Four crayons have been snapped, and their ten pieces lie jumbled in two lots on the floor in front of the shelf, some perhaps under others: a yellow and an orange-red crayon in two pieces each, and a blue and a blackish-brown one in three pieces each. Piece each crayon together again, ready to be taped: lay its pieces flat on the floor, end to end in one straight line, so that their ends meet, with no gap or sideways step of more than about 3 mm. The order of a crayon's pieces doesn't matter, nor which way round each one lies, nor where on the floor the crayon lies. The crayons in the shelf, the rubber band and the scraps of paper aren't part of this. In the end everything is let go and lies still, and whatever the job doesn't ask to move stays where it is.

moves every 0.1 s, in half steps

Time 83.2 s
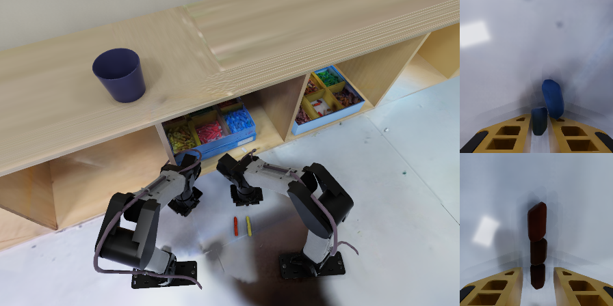C560 R516729332506600500600494507022 L462729324499600495563505577010

hold
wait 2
R494466501505496507500 L505468507511494495490
R488432500512490514500 L510436514521490491490
R495414509514500518500 L529416522526504489490
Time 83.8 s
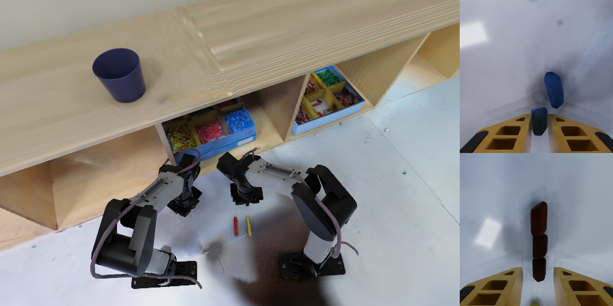C560 R515724332503600503600497507022 L463725324500600499563501578010

R501408518513512520500 L544410528524518489490
R534442517506520513500 L557438524513528494490
R567474513499524508500 L562464519505530497490
R586492506495526503500 L565482515500532498490
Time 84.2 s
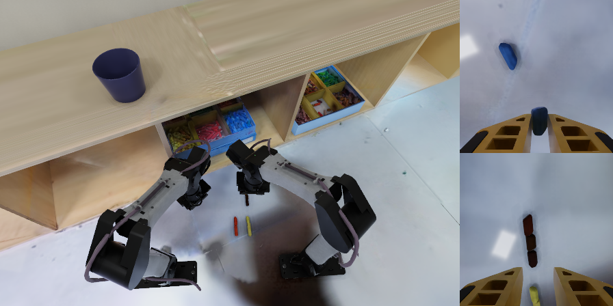C560 R518715337497599510600504499022 L470716328503600506572494569010

R566502489494516501500 L541492508498520500490
R564504491494516501500 L543492508498522498490
R571504500495518503500 L553488513500526498490
R580502507497522504500 L560486517502530498490
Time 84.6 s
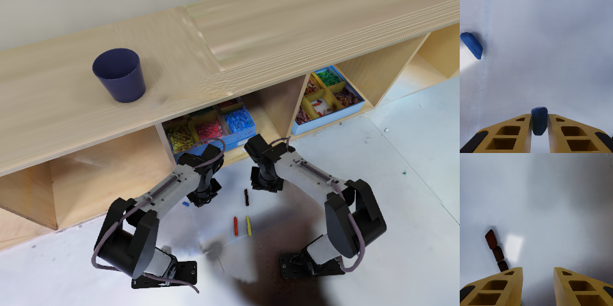C560 R531714340497600510598504482022 L480715330503600504582496557010

R582502507499520504500 L562490519502532498490
R580504507499520506500 L562492521502534498490
R578504505499520506500 L561494523502534498490
R576512505497518506500 L559500523502534498490
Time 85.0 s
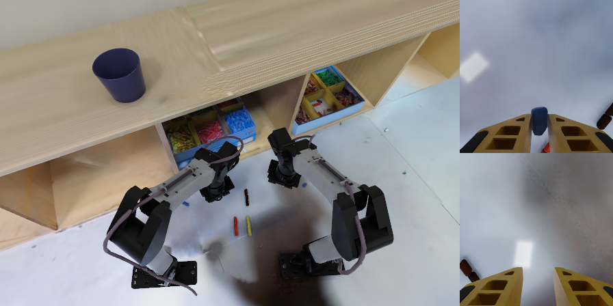C560 R545714345497599512594507466022 L489715333503600504591496542010

R576520503495518505500 L561502525502534498490
R574524502493518505500 L559506524502534498490
R572520506495518505500 L559510526502534498490
R569516514497518506500 L559514528502534498490
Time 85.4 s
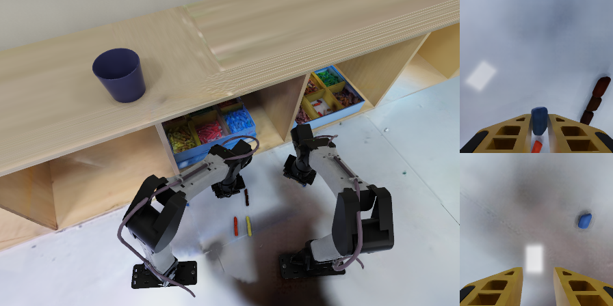C560 R558715349498599513587508452022 L498717337503600503597497525010

R562512517499518506500 L555516528502534498490
R539508512499510506500 L542512520503526496490
R527512506499510506500 L531516521505522497490
R520516503499510508500 L527520520505520497490
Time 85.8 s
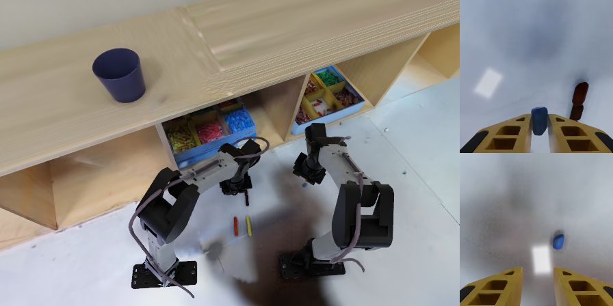C560 R566717351498599513582509443022 L504721340503600503599496512010

R518516499497510508500 L524520519502518498490
R510518489493506505500 L509516509500512500490
R504518484494504503500 L501512504500506502490
R502518484494502503500 L496510501498504502490
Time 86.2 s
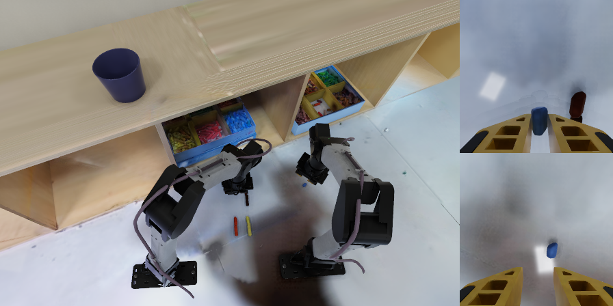C560 R568718351498599512580509440022 L505724341502600503600497506010

R503518482494502503500 L492514501
R503522478492502503500 L488514498498500502490
R503522476492502503500 L484516498497498504490
R504524474490502501500 L480518495495498505490
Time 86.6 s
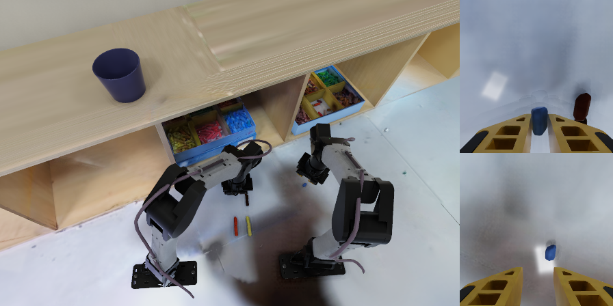C560 R569719351498599512579509440022 L505725340501600502600498505010

R502524474490502501500 L484516496495498503490
R501522476492502501500 L486514496
R501520476492502501500 L488510496
R501518478492502501500 L488510498
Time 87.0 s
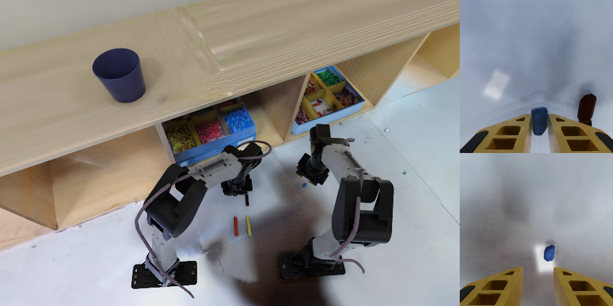C560 R569720351498599511579508440022 L504726340501600501600499505010

R501518478492502501500 L488510498
R501518478494502501500 L488510498
R501516478494502501500 L490510499
R501516478494502501500 L490508499
R501516478492502501500 L492506499
R501516478492502501500 L492506499
R501514478494502501500 L492506499
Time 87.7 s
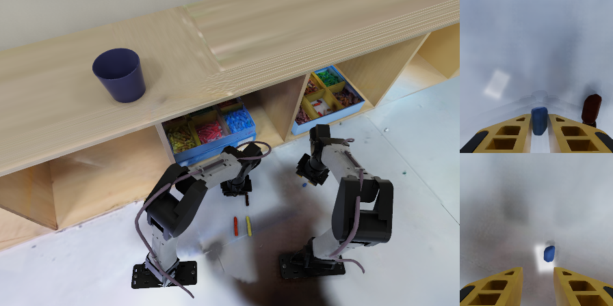C560 R569720351498599511579508439022 L504727340500600501600500505010

R501514478494502501500 L494504501
R501514478494502501500 L494504501
R501514478494502501500 L496504501
R501514478494502501500 L496504501
R500510484 L494504501
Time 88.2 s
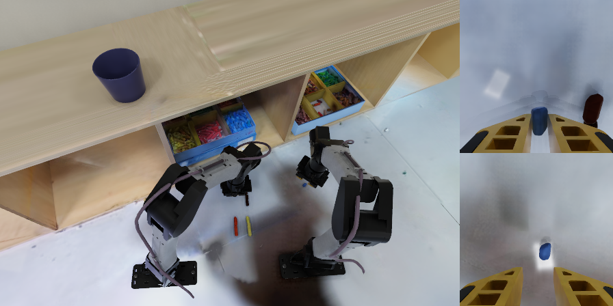C560 R569721349498600509579507439022 L504727340500600501600500505010

R501504492 L494504501
R501502496 L496504501
L494504501
L494504501
L494504501
L494504501
L494504501
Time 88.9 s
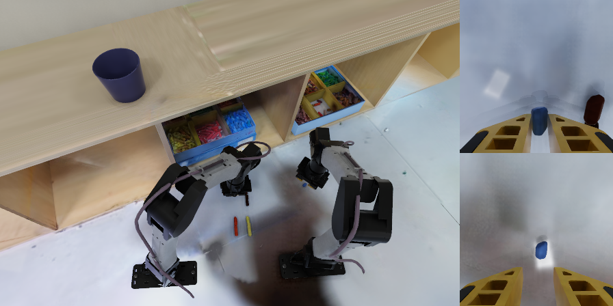C560 R569722348498600508578507438022 L503727340500600501600500505010

L496502501
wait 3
R500510500496500499500 L500504502500502500490
R502520502494502499500 L500506502
R502524500494502499500 L500506502500504502490
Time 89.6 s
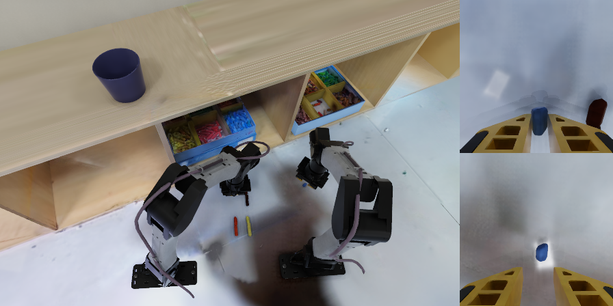C560 R569723348498600508578507438022 L503727340500600501600500505010

R502530498490504499500 L500506502
R503528496490504499500 L500506502
R503528496490504499500 L499502504
R502524498492502499500 L501500506504500501490
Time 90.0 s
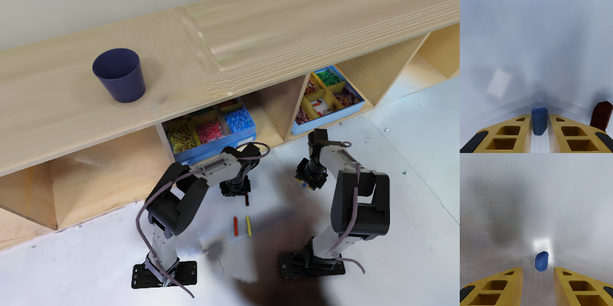C560 R569726348498600505577505437022 L503728340499600500600501504010

R502522498492502499500 L501500506
R503524496492502499500 L499500504
R503520496492500499500
R503518496494500499500
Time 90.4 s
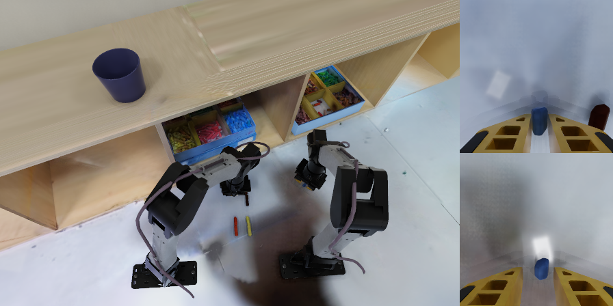C560 R569728348498600503577504436022 L503728341500600501600500504010

R503514496494500497500
R503512496
R503512496494500499500
R503512496
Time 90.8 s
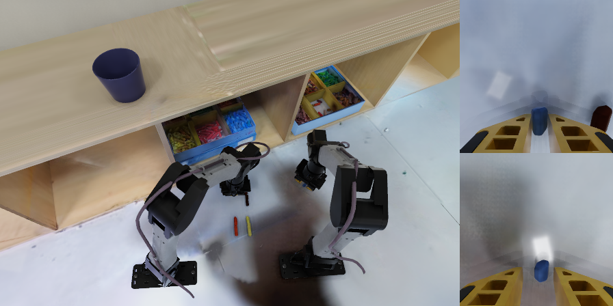C560 R569728348498600503577504436022 L503728341499600501600501504010

R503510496
R503510496
R500510498
R501510496
R501510496
R501510496
R501510496
R501510496
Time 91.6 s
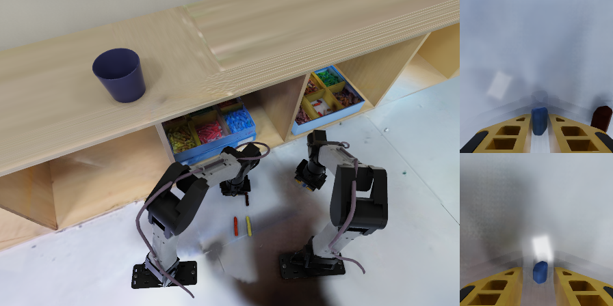C560 R569729348498600502577503436022 L503728341499600501600501504010

R500508498
hold
hold
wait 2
L500500500500500500514
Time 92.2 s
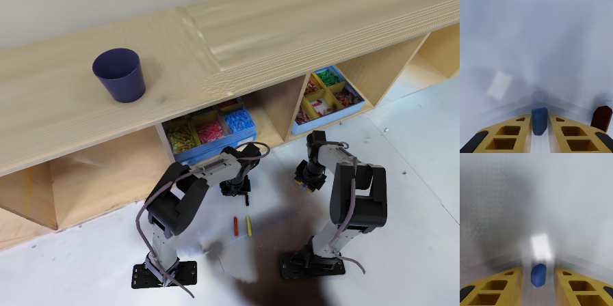C560 R569730348498600501577502436022 L503728341499600501600501504011

L500500500500500500513
L500500500500500500510
hold
hold
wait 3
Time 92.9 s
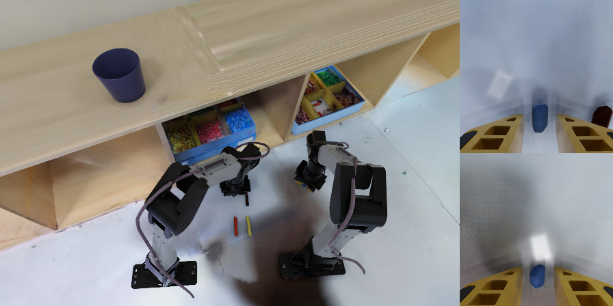C560 R569730348498600501577502436022 L503728341499600501600501504022

R500498502500500500478 L506470501505496495500
R502498502500500500478 L512440504510494489500
R502498502500500500490 L514428504512492488500
R500498502500500500490 L508420503512486488500
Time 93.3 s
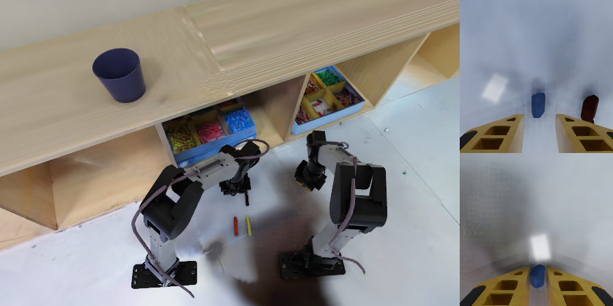C560 R569730348498600501577502436010 L503723341502600505600498507022

R500498502500500500490 L502424498510478489500
R497468508510494499490 L483440492507468493500
R494438513518490499490 L467452487507460493500
R494432515520490499490 L465466487505466495500
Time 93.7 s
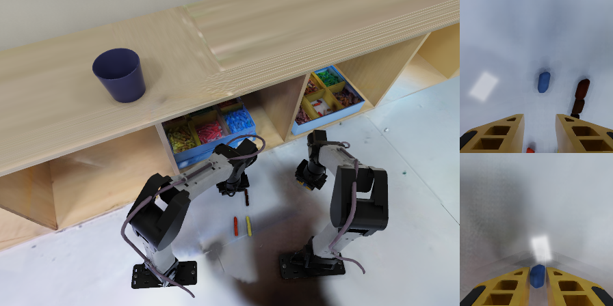C560 R569728348498600502577503436010 L501716339504600508598495518022

R479422521520482501490 L454478485503462496500
R462420523514474500490 L445484486505458497500
R467438520512478500490 L459484492505466497500
R452452511512478502490 L464484495507468495500
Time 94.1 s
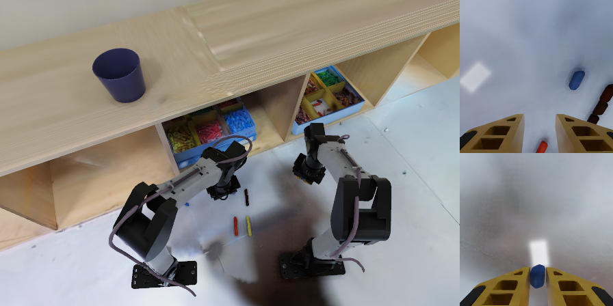C560 R565719350498600508582506443010 L493715335502600508593495536022

R436466495506478501490 L464488495506468497500
R421466489504476503490 L457488492505466497500
R419472489503478505490 L456486496506466497500
R419478489501480504490 L454488496506466497500
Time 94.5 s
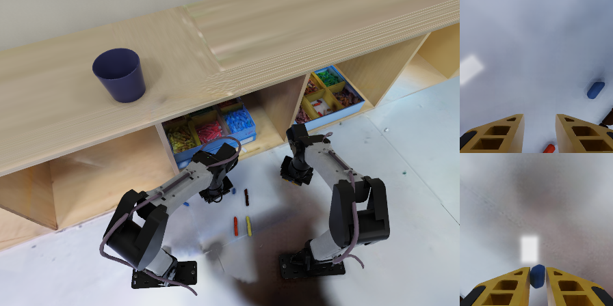C560 R553717347497600505590505457010 L486715333502600509586494551022

R415484486499480506490 L454490496506466497500
R440484494501488506490 L468490498505474497500
R439486491499488506490 L468492498505474497500
R429488486497484506490 L462492497506470497500
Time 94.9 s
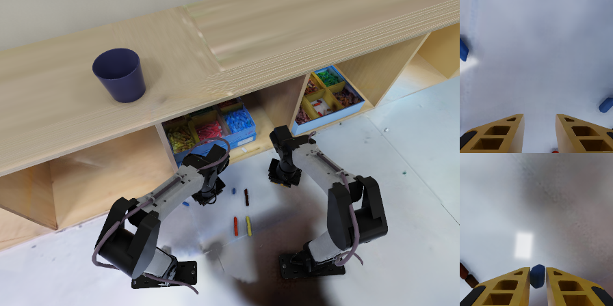C560 R542716344496600504594505467010 L480715332501599511577493563022

R417488484497480506490 L456494496506468497500
R414490482497480506490 L454494498506466497500
R412494482497480508490 L452496499506466497500
R414494480497480508490 L452498497506466497500
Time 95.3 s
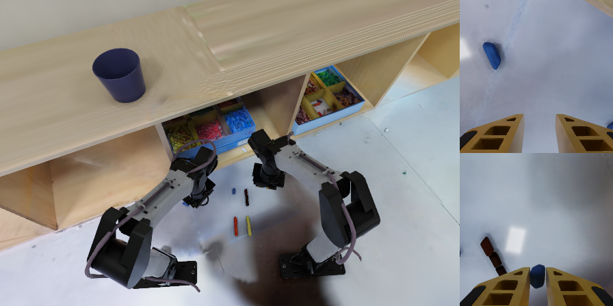C560 R529716341496600502598504481010 L472715331500599512565491575022

R414498482497480508490 L454498498506468497500
R411500484497480508490 L454500498506468497500
R411504484497480508490 L456502500506468497500
R412510482497478508490 L464506501504472499500
